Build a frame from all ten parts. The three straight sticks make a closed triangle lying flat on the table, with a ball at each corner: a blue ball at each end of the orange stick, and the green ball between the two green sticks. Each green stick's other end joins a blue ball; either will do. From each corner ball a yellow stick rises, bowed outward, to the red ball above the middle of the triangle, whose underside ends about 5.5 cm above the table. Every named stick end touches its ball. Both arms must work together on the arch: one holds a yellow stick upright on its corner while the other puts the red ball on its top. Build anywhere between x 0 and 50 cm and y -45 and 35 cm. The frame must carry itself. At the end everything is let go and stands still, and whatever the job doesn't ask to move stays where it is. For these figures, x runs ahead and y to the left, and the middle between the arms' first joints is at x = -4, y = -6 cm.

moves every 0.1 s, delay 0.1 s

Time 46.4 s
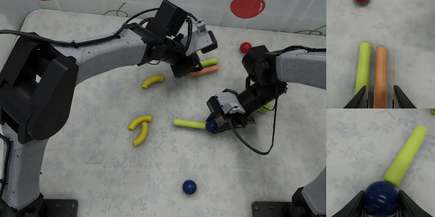C565 R530665312434568469460502591034 L524659358565573520530499405026

L502498500
L502498500
L502498500
hold
hold
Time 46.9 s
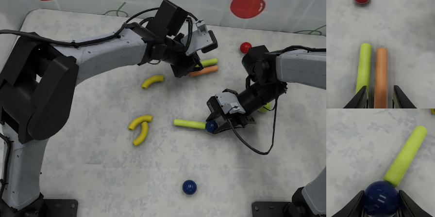C565 R530665312434568469460502591034 L524659358566573520530500405026

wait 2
L498504497
L495508496500502499500
L492511494
L489514493500503499500
L488511494501503498500
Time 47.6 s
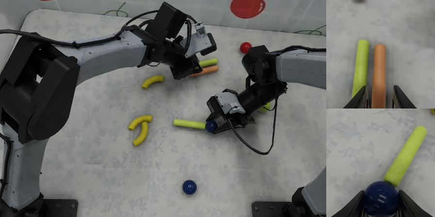C565 R530665312434568469460502591034 L522662356565574518529498404026

L489506497503503497500
L496504499503503496500
L503501501504503496500
L508500503504502496500
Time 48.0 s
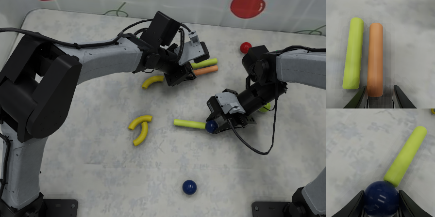C565 R530665312434568469460502591034 L520666356566573518528498404026

L509504502502502497500
L508506501
L508505501
L509501503502501498500
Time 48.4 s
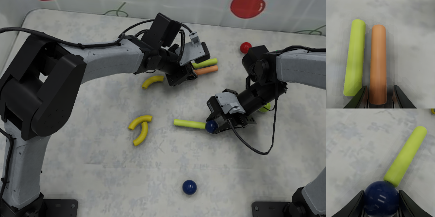C565 R530665312434568469460502591034 L521669356566573518528498404026

L511498503502501497500
L512499502502501497500
L511500502
L508499501
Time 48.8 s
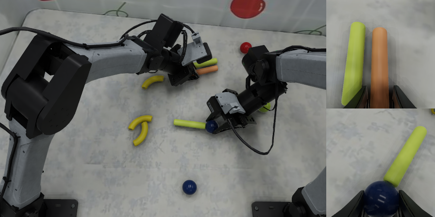C565 R530665312434568469460502591034 L522670357566573518527499404026

L506497502
L505497501
L505497501
L504497500
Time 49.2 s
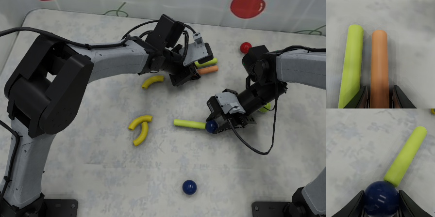C565 R530665312434568469460502591034 L523670358567572518527499404026

L504498500
L503498500
L502499500
hold
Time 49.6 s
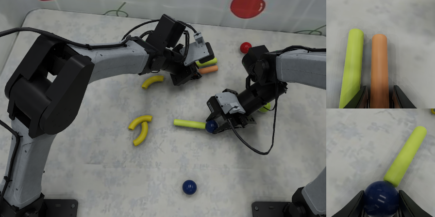C565 R530665312434568469460502591034 L524669358568571519527500404026

hold
hold
hold
L500501498500500501481
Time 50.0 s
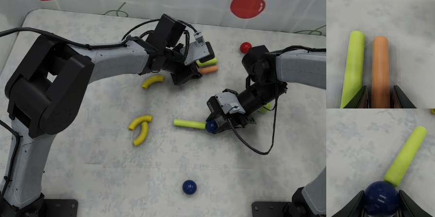C565 R530665312434568469460502591034 L524669358568571519527500404026

L500501498500500501481
L500501499500500501491
L499501499500500501492
L498501500500500501492
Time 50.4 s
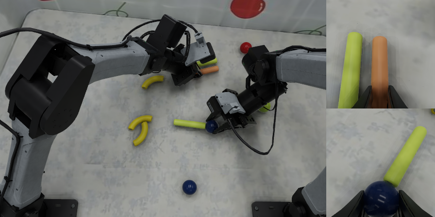C565 R530665312434568469460502591034 L525669357568571519527500404016

L498501500500500501492
L498491500
L498481500
L488470493500498501490
L479460486500495500490
L471456477501493500490
L470454474502492498490
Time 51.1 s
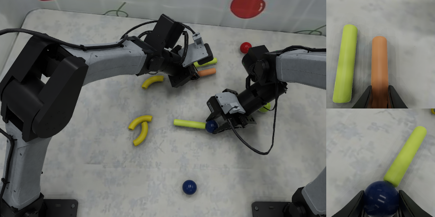C565 R530665312434568469460502591034 L521666354566573518528498404016

L471460474503491498490
L473468473503490498490
L476472472503490498490
L478472471504490498490
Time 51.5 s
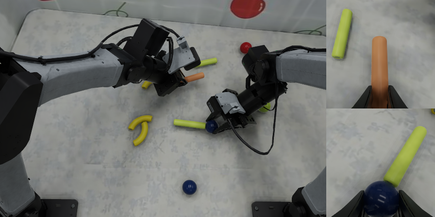C565 R530665312434568469460502591034 L510658341563574522536497407016

L480472471505490497490
L481473470505490497490
L482475469505490497490
L483478468504489497490
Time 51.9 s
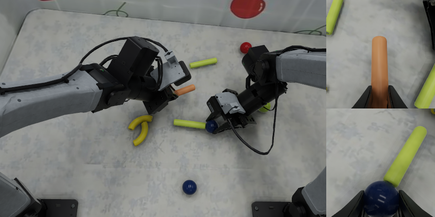C565 R530665312434568469460502591034 L504653328561574527542498409016

L483481467504488498490
L484483467504488498490
L485486467503487498490
L485490466503486498490
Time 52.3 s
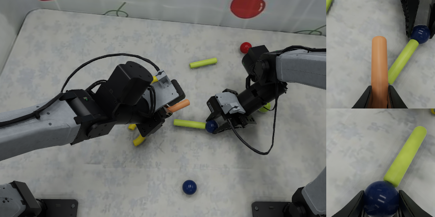C565 R530665312434568469460502591034 L501650316560573532547499412016

L485494465502485499490
L487498465501484500490
L489501467501482500490
L490503468502481500490
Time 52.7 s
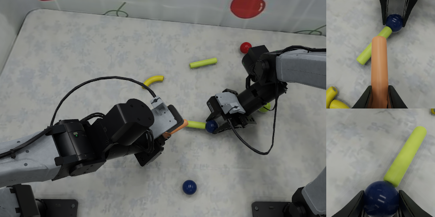C565 R530665312434568469460502591034 L500650299558573537554499416016

L497509474502478500490
L505512480502476499490
L510515487502475499490
L519514501503476498490
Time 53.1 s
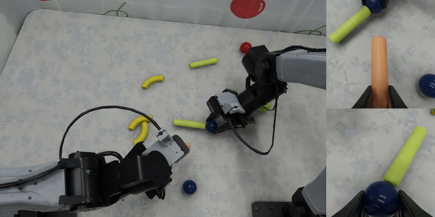C565 R530665312434568469460502591034 L502655287551575542563501422016

L526506514504478495490
L527502520504481494490
L524499519504485494490
L519497518504489494490
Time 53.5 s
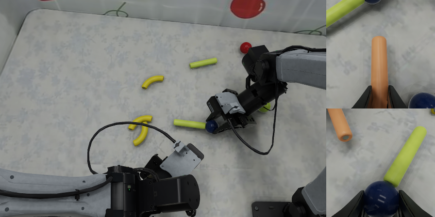C565 R530665312434568469460502591034 L511663287541576550575503434016

L515496518504492495490
L512496518504493496490
L510495517504494496490
L510494516504494496490
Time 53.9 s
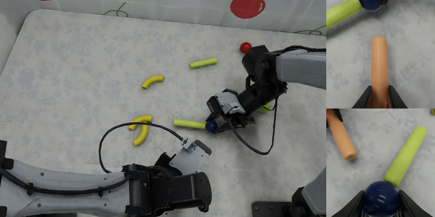C565 R530665312434568469460502591034 L514665289541575552577502437016

L508494515504495497490
L508495515504495497490
L508495515504495497490
L506495514504496498490
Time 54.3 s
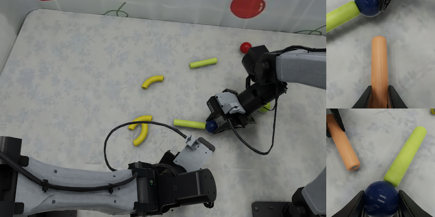C565 R530665312434568469460502591034 L516666291540575552578501438016

L504493512504496498490
L503491511504496498490
L502491510504497498490
L502491510504497498490
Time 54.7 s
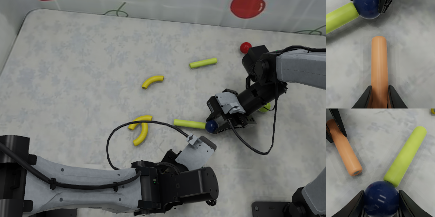C565 R530665312434568469460502591034 L517667292540575553579501439016

L501492510504497498490
L501492508504497499490
L501494505503498499490
L501496503
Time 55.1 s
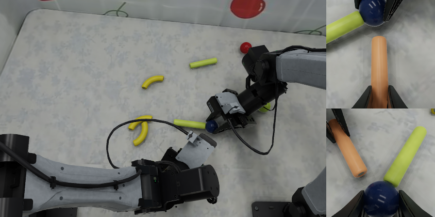C565 R530665312434568469460502591034 L518666294540573556580501441016

hold
hold
hold
hold
